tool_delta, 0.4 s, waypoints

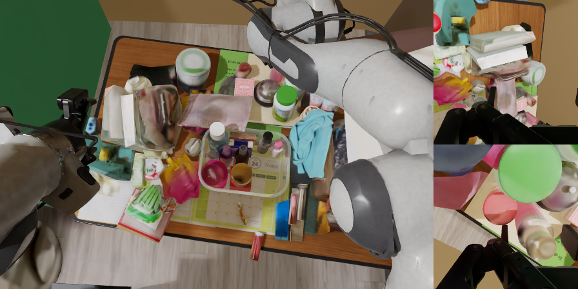R 171 908 516, 0 100 -1, -87 -1 -49, 62. L -231 662 241, 7 82 57, 9 -57 82, 87. Camera 1034, 0 96 29, 100 0 0

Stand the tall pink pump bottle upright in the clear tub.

R502499502501499501499 L500499500500501500501
